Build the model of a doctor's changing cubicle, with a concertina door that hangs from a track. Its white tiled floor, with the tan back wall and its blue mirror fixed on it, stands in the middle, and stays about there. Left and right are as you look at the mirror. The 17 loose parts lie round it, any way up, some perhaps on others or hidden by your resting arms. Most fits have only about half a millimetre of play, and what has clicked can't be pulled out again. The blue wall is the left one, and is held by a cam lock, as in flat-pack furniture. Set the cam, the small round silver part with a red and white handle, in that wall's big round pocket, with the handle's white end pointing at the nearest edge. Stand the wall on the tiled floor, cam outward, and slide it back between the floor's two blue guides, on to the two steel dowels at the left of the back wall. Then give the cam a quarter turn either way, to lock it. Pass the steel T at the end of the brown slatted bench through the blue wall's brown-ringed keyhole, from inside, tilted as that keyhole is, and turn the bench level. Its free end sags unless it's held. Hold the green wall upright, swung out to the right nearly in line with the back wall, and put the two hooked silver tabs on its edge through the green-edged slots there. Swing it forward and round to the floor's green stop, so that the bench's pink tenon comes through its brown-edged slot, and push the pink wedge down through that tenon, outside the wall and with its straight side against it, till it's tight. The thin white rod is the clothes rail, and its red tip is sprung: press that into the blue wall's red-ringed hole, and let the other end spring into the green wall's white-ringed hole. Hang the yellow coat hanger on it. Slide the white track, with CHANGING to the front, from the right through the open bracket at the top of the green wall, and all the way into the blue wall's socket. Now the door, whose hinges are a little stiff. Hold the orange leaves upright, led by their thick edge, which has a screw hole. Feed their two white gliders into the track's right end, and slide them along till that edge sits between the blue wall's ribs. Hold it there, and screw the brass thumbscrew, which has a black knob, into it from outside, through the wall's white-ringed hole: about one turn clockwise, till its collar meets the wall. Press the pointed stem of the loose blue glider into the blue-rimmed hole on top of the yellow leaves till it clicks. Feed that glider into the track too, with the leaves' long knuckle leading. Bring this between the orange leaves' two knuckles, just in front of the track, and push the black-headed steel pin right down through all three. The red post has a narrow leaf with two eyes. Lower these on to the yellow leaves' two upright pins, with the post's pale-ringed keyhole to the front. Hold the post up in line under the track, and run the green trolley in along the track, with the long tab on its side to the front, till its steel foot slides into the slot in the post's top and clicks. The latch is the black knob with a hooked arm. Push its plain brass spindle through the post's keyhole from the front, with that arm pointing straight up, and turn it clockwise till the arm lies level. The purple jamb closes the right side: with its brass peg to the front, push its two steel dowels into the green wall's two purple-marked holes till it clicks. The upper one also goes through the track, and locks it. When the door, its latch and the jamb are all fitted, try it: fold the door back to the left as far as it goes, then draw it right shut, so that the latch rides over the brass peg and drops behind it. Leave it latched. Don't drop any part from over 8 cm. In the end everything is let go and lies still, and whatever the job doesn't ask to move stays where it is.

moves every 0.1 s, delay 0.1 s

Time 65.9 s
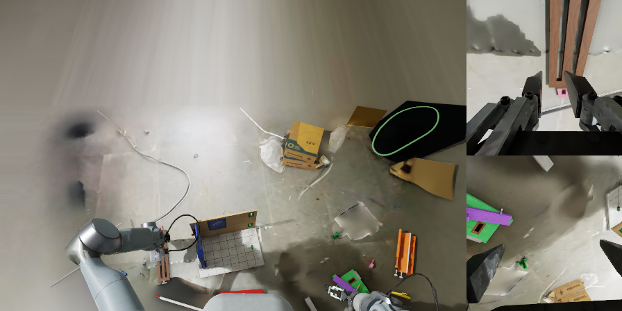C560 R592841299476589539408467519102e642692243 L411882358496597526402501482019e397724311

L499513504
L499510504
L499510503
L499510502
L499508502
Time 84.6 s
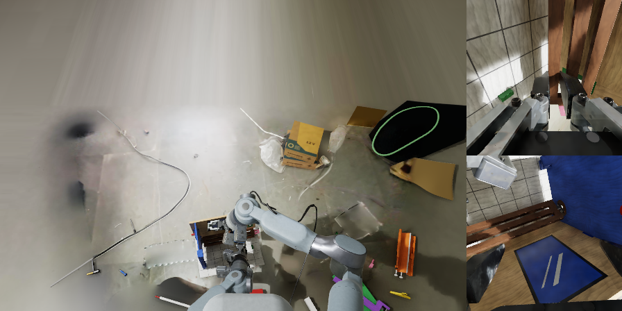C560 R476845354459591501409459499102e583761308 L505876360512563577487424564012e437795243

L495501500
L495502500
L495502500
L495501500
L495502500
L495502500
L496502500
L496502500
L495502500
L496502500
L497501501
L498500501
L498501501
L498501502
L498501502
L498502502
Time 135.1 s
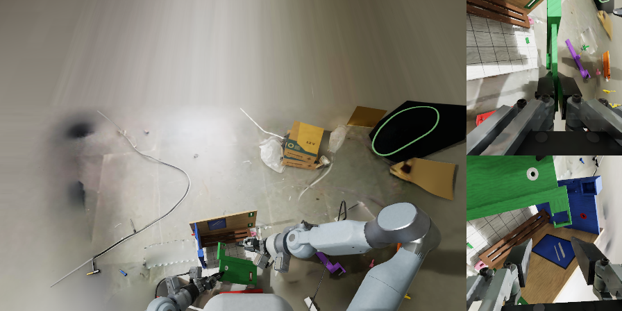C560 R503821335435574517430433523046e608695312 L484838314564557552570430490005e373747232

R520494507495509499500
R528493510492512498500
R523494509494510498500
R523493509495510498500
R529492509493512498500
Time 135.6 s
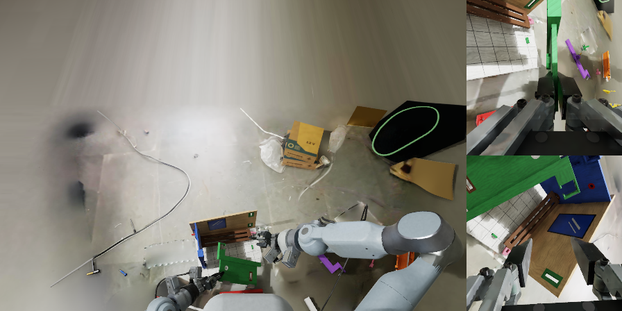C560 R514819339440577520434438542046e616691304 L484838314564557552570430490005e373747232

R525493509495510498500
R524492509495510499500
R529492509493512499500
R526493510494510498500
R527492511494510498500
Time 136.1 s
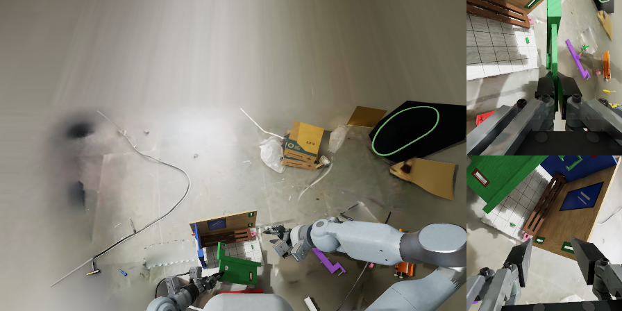C560 R528815343446581522443445562046e623687295 L484838314564557552570430490005e373747232

R531491512493512499500
R528493512495511499500
R528492512495511499500
R532491511493513499500
R530492512495511499500
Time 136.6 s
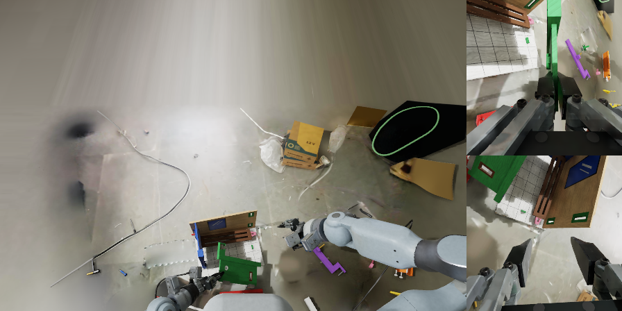C560 R542811347452585522457455579046e628685286 L484838314564557552570430490005e373747232

R529492512495511499500
R533491511494513500500
R530492511495511500500
R516496507498506499500 L510498508505505504496
R505498503 L520496516511510507496
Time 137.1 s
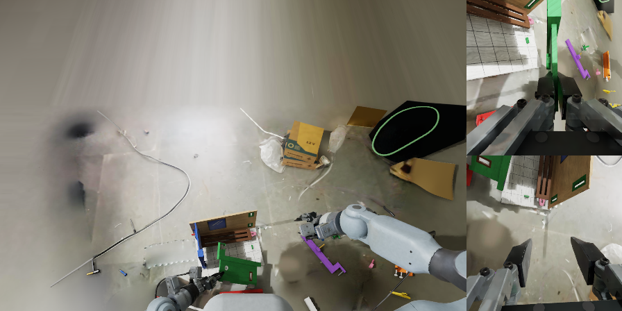C560 R555808351456587523471462588046e632684279 L485838315564557552572432486005e374749233

L525494522513511507496
L522497521512511508496
L522497521512511509496
L523496522513511509496
L524496522513511508496
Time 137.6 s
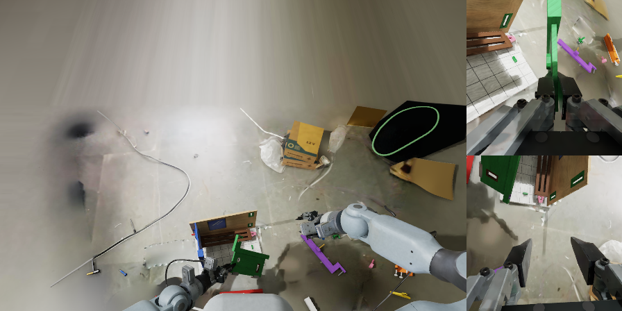C560 R555807351456587523471462588046e632684278 L499835324567554551574449455005e379759239

L523497521513511508496
L523497521513511509496
L524496521512511509496
L524495521512510509496
L523495521513510509496
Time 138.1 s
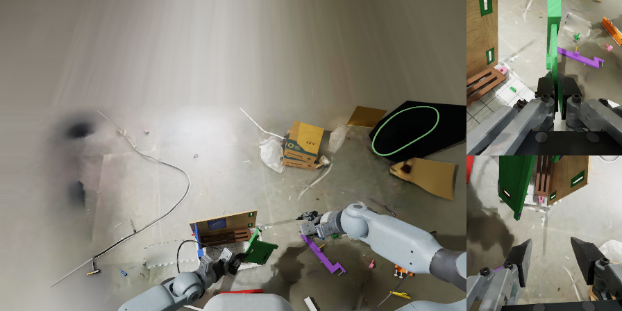C560 R555807351457587523471462588046e632684278 L511833333570552549568474432005e386767249

L523496520513511509496
L523496521513511509496
L523495522513510509496
L524495521513510510496
L524495521513510510496
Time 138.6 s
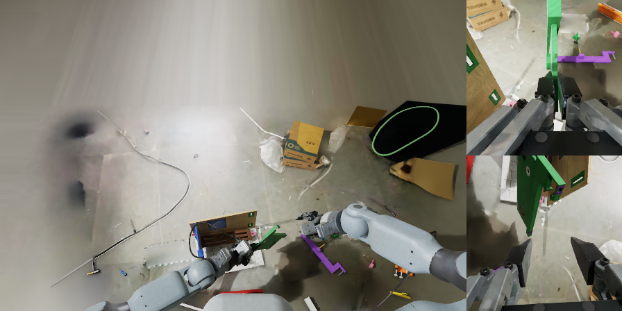C560 R555807351457587523471462588046e632684278 L524831342571552548555503416005e393772262

L524495521513510510496
L513498514507505506496
L511498512506505505496
L512499513507506506496
L514496515508506506496
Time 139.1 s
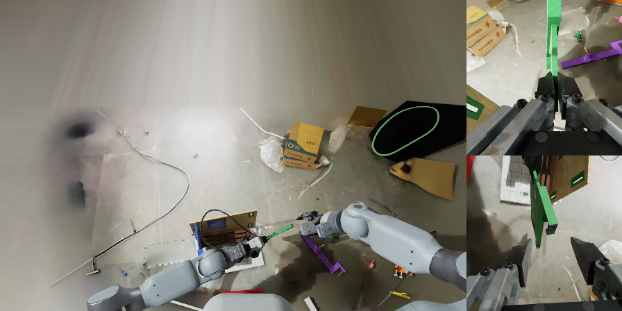C560 R555807351457587523471462588046e632684278 L533829348571552547541522412005e399773272

L508498510505503504496
L506500508504502503496
L506500508504503503496
L506498508504503503496
L505498508504502503496
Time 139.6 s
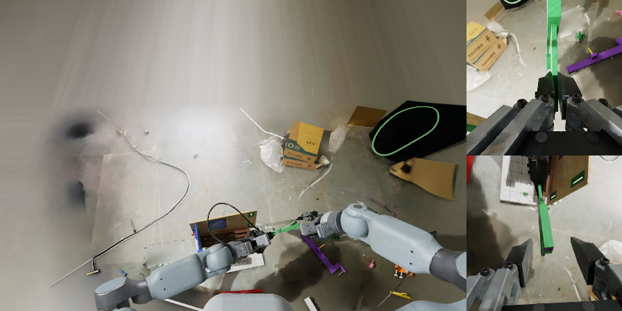C560 R555807351457587523471462588046e632684278 L537828352572552546534532412005e403773279

L505499507503502503496
L505499507503502503496
L505499508504502503496
L503499507503501502496
L501500504
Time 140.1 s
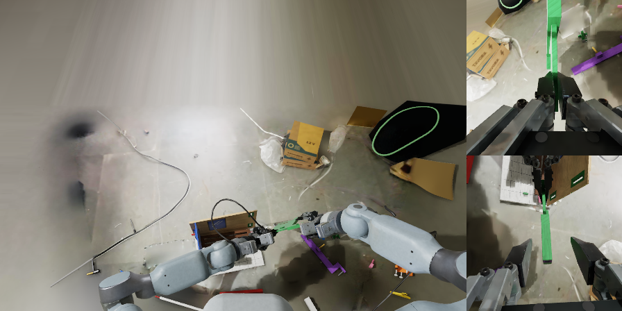C560 R555807351457587523471462588046e632684278 L540827353571553546529538412005e404772282

L499500503
L499500503
L499500503
L499500503
L499500503
L499500503
L499500503
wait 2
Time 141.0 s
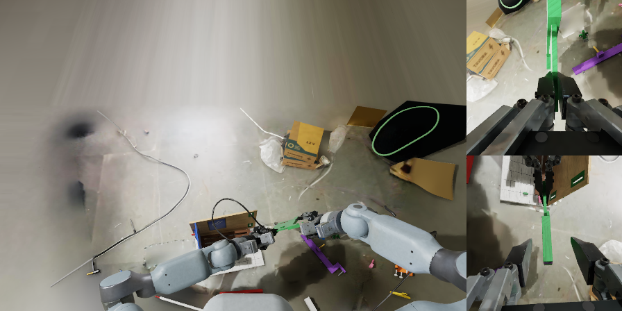C560 R555807351457587523471462588046e632684279 L540827354571553547529538412005e405772283

hold
hold
R494510501501500500486
R489518501502500500486
R491515498501499500490
R493513499
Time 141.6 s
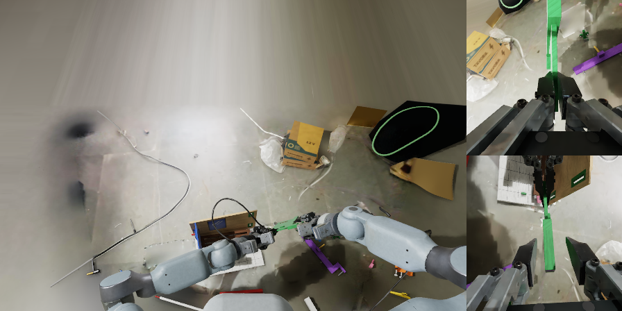C560 R553812351457587525472461588032e630685282 L540827354571553547529539412005e405772283

R492512503
R493512503
R495510503
R496508503
R497507503
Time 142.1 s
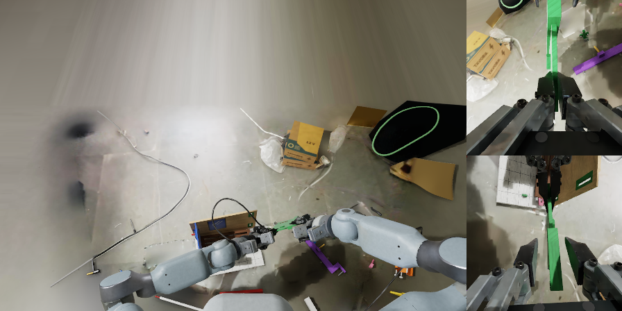C560 R550817351456587524471461587032e628687287 L540827354571553547529539412005e405772283

R496507504
R497505503
R498504502
R497505503
R497504503
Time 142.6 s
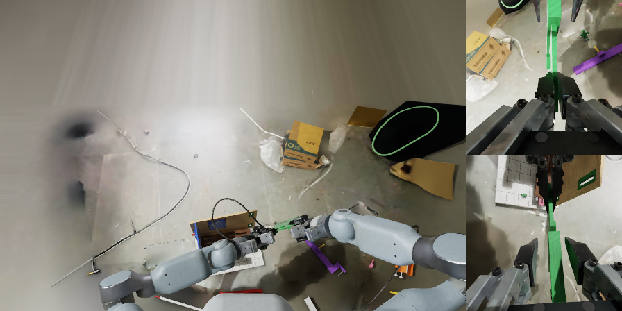C560 R548820352456587524471461587032e627688290 L540827354571553547529539412005e405772283

R499502502500500500468
R500500502501500500468
R499500502501500500479
R499500501500500500489
R500500501500500500489
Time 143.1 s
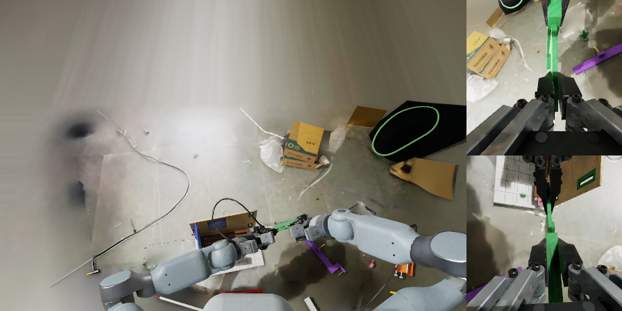C560 R548820353456587525471461587012e626688291 L540827354571553547529539412005e405772283

R500500501500500500489
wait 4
L500500500500500500520
L500500500500500500520
L500500499500500500516
L500500499499500500505
L501501499
hold
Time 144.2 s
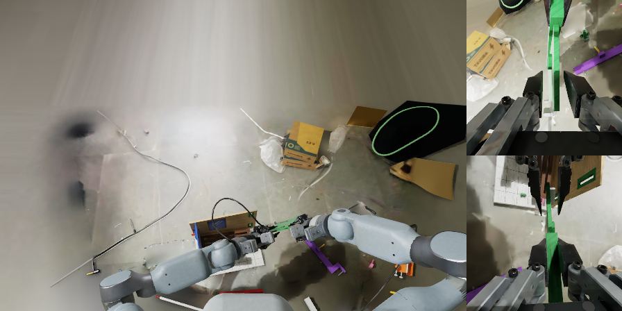C560 R548820353456587525471461587012e626688291 L540827355571553547530538412023e404772282

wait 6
L491494493
L482487487
L478482484
L480480484
L478495489503497500540
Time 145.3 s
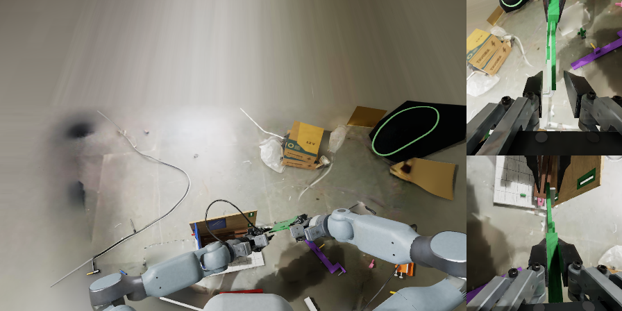C560 R548820353456587525471461587012e626688291 L532822349570554546529538412023e398769279

L475510494505494500540
L475524496505493500540
L476529500505492501540
L479527501504492502536
L479527501504492502524
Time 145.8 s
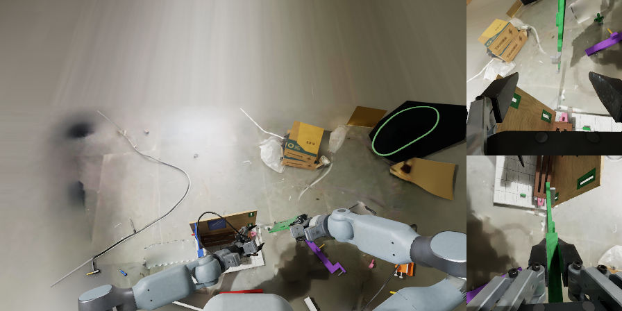C560 R548820353456587525471461587012e626688291 L520831350563549561540547421091e393769270

L478528503505492501510
L476531502505491501500
L475531502505491502500
L475531501505491502500
L475530501505491502500
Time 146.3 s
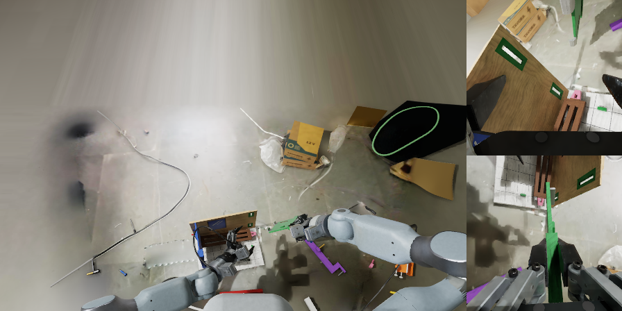C560 R548820353456587525471461587012e626688291 L508843354551542575550556434100e395773264

L475530501505491503500
L475530502505490503500
L476530503505490502500
R498504507494502504490 L486520500503495501500
R497507515488504507490 L493508500
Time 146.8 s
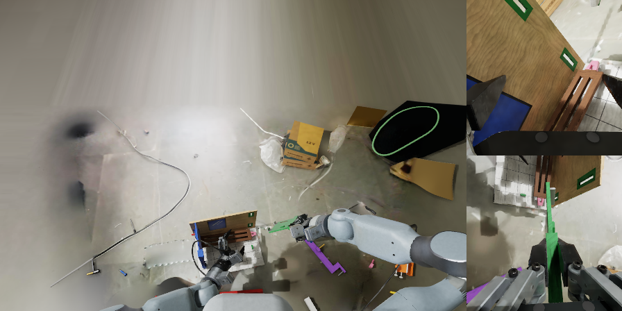C560 R547821353454586522473463589012e625690293 L498856355538537585557563447100e400778259

R499509523487505508490 L498500501
R500509524488505509490
R500511523487506509490
R500512523487506509490
R499511523489506508490
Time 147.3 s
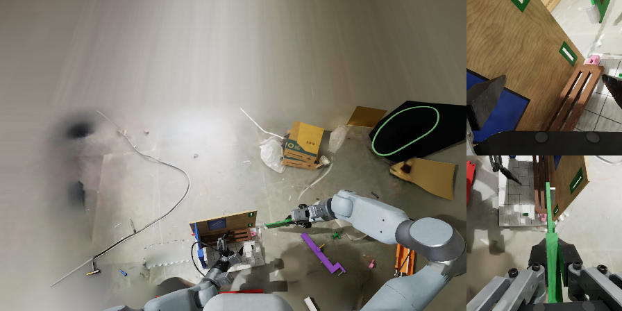C560 R545824362440580505486483598012e619697302 L498856355538537585557563447100e400779259

R501511520490505507490
R500509515492504505490
R501508513495503504490
R500506509496503504490
R500507507497503503490
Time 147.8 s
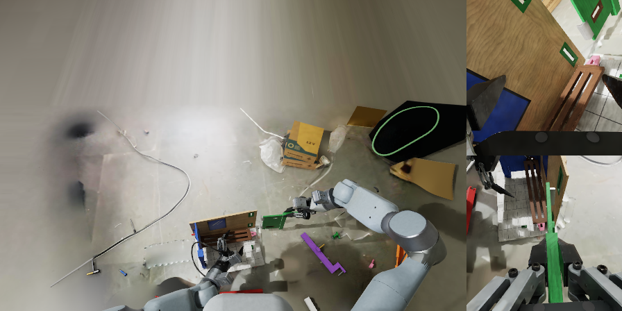C560 R544828369432574500494495600012e613707309 L498856355538537585557563447100e400779259

R499506506497502503490
R498505506496501503490
R499505507497502503490
R500504506498502502490
R501502502
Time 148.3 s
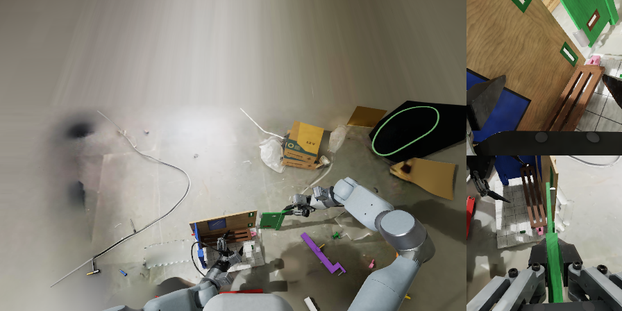C560 R544831372429570498498500600012e611713311 L498856355538537585557563447100e400779259

hold
hold
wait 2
R493500498
R487500497
R489500496
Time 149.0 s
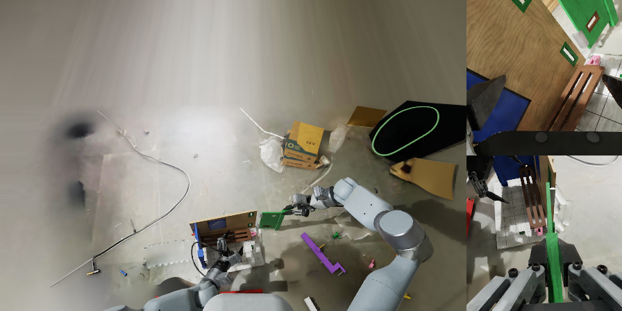C560 R542831372429570498498501600012e610713312 L498856355538537585557563447100e400779259

R491499497501499499490
R491499498
R490499497
R494500498
R495500498
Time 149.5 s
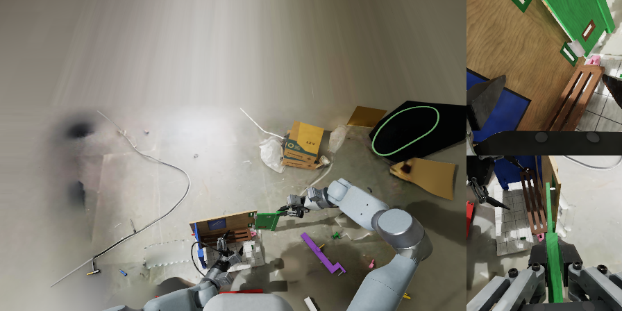C560 R537831370429570498497500600012e609712312 L498856355538537585557563447100e400779259

R494500498
R493500498500499499490
R493500498
R495500498
R498500498
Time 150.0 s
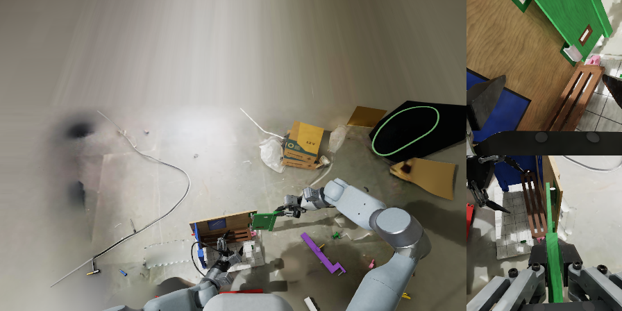C560 R534830370429571498497500600012e608712313 L498856355538537585557563447100e400779259

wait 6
R500500502
R500500504
R500501506
R499501507
R498500506
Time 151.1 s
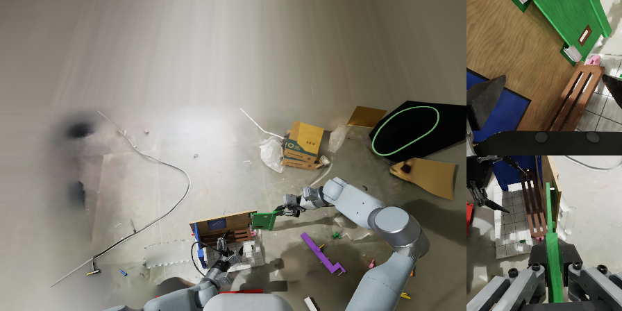C560 R534831371430571498496500600012e607712314 L498856355538537585557563447100e400779259

R499500506
R499500504
R499500504
R499500503
R499500503
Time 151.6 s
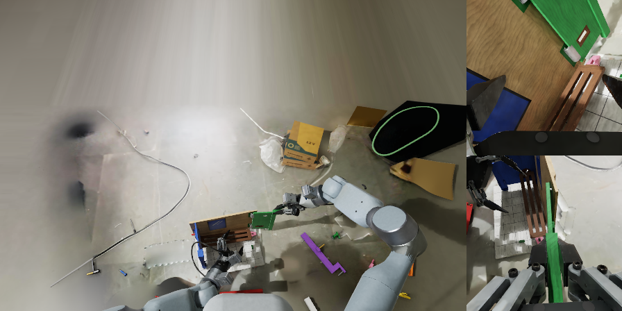C560 R534831372430571497496500600012e607712314 L498856355538537585557563447100e400779259

R499500503
R499500503
R499500503
R499500502
R499500502
R499499502
R499500502
R499500502
R499499502
R499500503
R499500504501502500490
R499500504
R499500503
R499500503
R499500503
R499500503
R499500503
R499500503
R499500503
R499500503
R499500503
R499500503
R499500503
R499500503
R500500502
R501500500502501501490
R501500500502503501490
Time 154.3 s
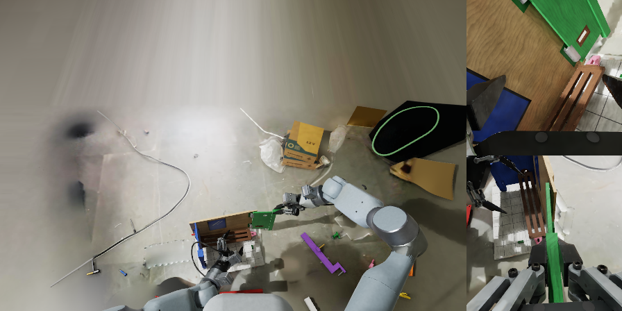C560 R534831372430571499497499600013e607712314 L498856355538537585557563447100e400779259

R501500500501505500490
R500500501500503500490
hold
R501500502
hold
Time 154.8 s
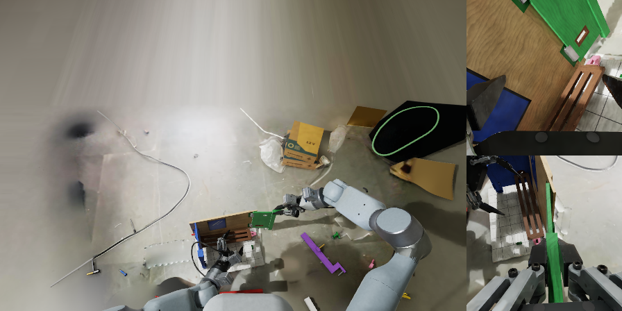C560 R534831372430571501501499600012e609711312 L498856355538537585557563447100e400779259

hold
hold
R500500497500505500490
R499500493500509501490
R498500491500511501490
R497500491500511500490
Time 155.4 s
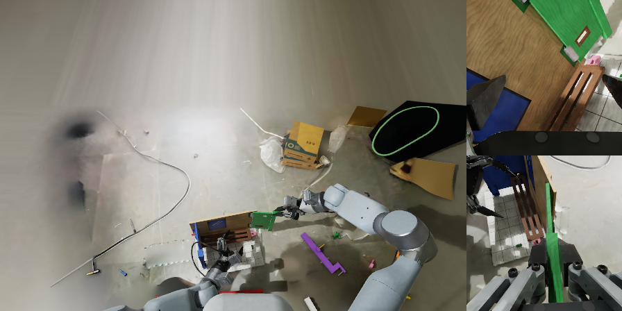C560 R534831370429570508511499599012e613710310 L498856355538537585557563447100e400779259

R497500490500511500490
R497500490500511500490
R497500494500507500490
R497500494500506500490
R497501494500508500490
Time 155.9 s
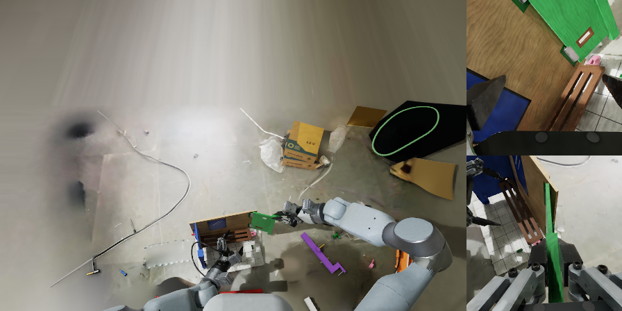C560 R533831367432570520526498596012e618708305 L498856355538537585557563447100e400779259

R497500494500507501490
R497500494500507501490
R496501493500508500490
R496501494500507500490
R497501496500503500490
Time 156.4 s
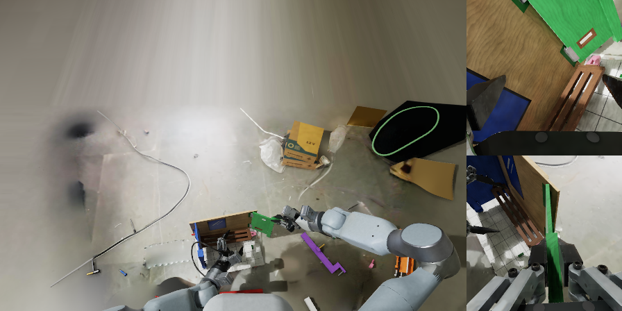C560 R532831365434570529539498592013e621708301 L498856355538537585557563447100e400779259

R499501498
hold
hold
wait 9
L499501500497494496460
L498503500494487491460
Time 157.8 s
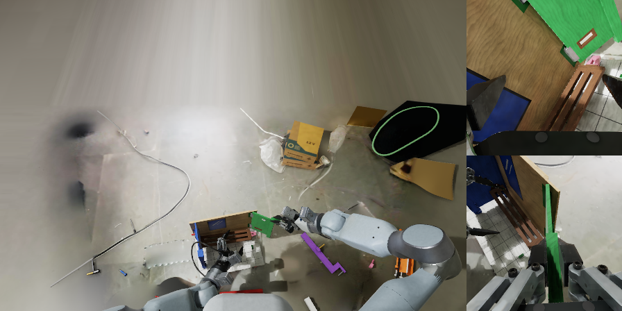C560 R532830365434570529539498592013e621708301 L496856356536537586560561448091e401780257

L501503499493485488460
L502503499494486488460
L500503501494486488460
L500504500494485488469
L498503500494485489484
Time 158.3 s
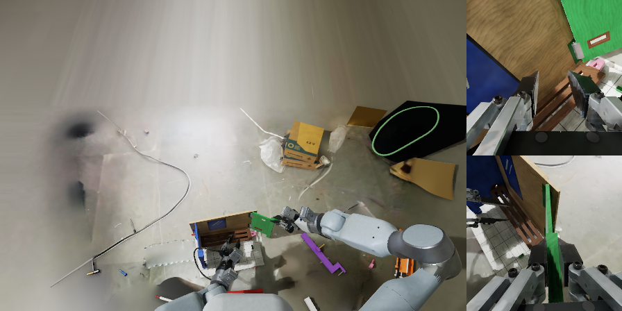C560 R532830365434570529539498592013e621708301 L496858356520542588583540462022e409785252

L499504500493485489495
L499503501493485488500
L501502501494486488500
L500502500494485489500
L499503500494485489500
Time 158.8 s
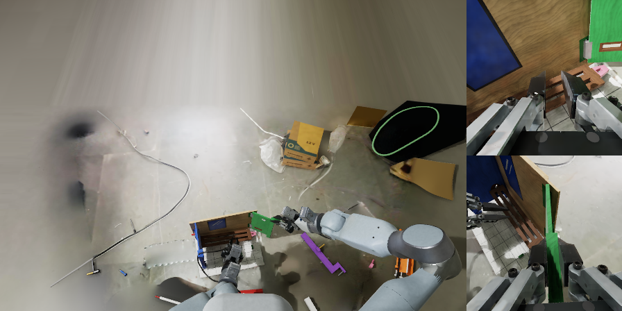C560 R532830365434570529539498592013e621708301 L494861356506551586597519482017e418790246

L500503500494485488500
L499503500494485488500
L500502501494485489500
L499502501493485489500
L500502501493485489500
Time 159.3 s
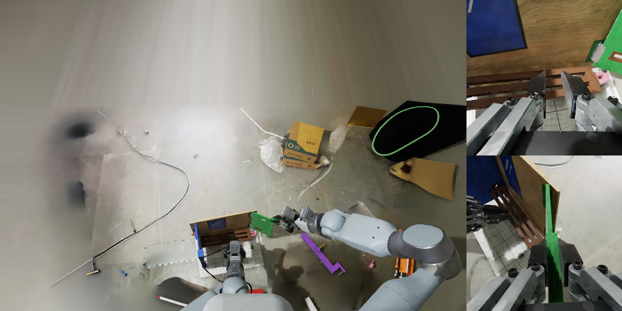C560 R532830365434570529539498592013e621708301 L494863356494561579600499508017e428793243

L499502501494484489500
L500502500494485489500e513503508
L498504500493485489500e508502511
L499500503494486490500
L501500503494485489500
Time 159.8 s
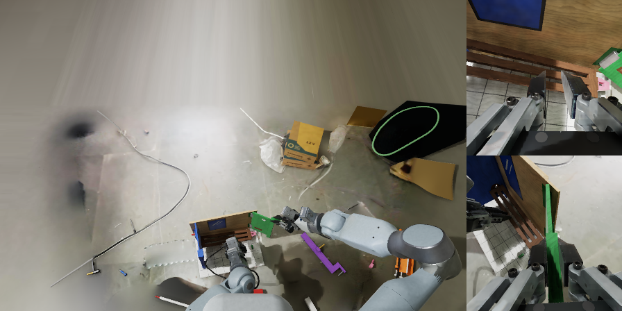C560 R532830365434570529539498592013e621708301 L493865356487573568592484536017e436795245

L500502502494484489500e509501512
L498503502494484489500e504500517
L498501504494486490500
L499501502494486490500
L499501502494485489500e504499514
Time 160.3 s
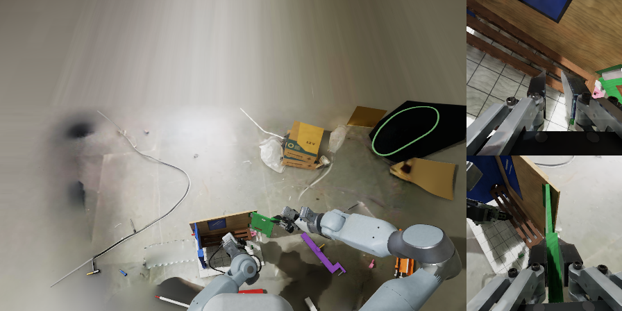C560 R532830365434570529539498592013e621708301 L492867356485583554574474562017e442795250

L499502501493485489500e499498518
L497500505494486490500
L499501503494485490500
L499502501493484490500e499498516
L499502501493485489500e492497520
